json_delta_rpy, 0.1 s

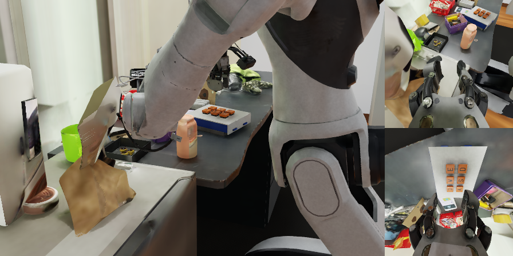R 312 -271 142, -9 2 -100, 23 97 -1, 60. L 309 258 180, 43 -80 -42, -88 -47 -1, 34. Camera -169 1136 543, 36 -86 -35, -92 -39 -1

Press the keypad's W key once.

{"done": true}
